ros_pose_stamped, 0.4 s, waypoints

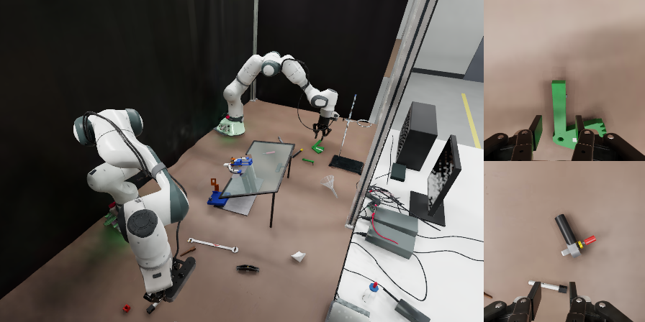R 533 -824 280, -4 5 -100, 3 -100 -5, 36. L 620 669 63, -4 -16 -99, 98 -21 -1, 42. Camera 954 -1103 1122, -39 70 -60, 88 48 0
right_pose: {position: {x: 0.5329, y: -0.8242, z: 0.2803}, orientation: {x: -0.999, y: -0.017, z: 0.020, w: 0.024}}
right_gripper: {position: 0.0356}
left_pose: {position: {x: 0.6196, y: 0.6694, z: 0.0634}, orientation: {x: 0.776, y: 0.625, z: -0.068, w: 0.051}}
left_gripper: {position: 0.0424}

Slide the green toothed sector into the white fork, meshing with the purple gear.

right_pose: {position: {x: 0.5328, y: -0.8242, z: 0.2805}, orientation: {x: -0.999, y: -0.017, z: 0.021, w: 0.023}}
right_gripper: {position: 0.0354}
left_pose: {position: {x: 0.6172, y: 0.6673, z: 0.0618}, orientation: {x: 0.775, y: 0.626, z: -0.067, w: 0.050}}
left_gripper: {position: 0.0420}
